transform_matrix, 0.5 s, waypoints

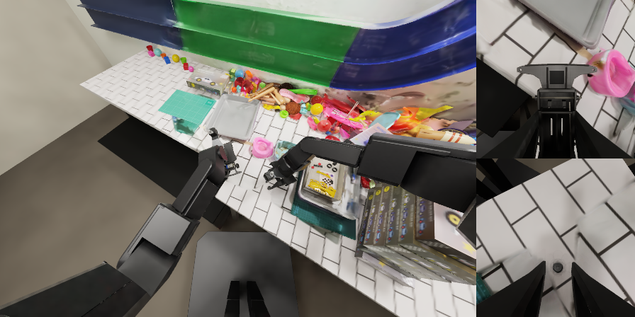R 442 -100 57, -25 43 -87, 87 50 0, 29. L 552 77 103, 53 -22 -82, 16 -92 36, 35. Base. Camera 222 28 645, 50 1 -87, 1 -100 0
right matrix: -0.433 0.867 -0.247 0.442 0.753 0.499 0.430 -0.100 0.496 0.000 -0.868 0.057; gripper: 0.029
left matrix: 0.830 0.159 0.535 0.552 0.320 -0.921 -0.222 0.077 0.457 0.355 -0.815 0.103; gripper: 0.035
base: 0.000 0.000 0.000

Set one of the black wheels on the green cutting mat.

right matrix: -0.271 0.962 0.002 0.468 0.912 0.256 0.319 -0.080 0.306 0.089 -0.948 0.059; gripper: 0.030
left matrix: 0.830 0.161 0.534 0.552 0.320 -0.921 -0.221 0.077 0.456 0.354 -0.816 0.103; gripper: 0.000
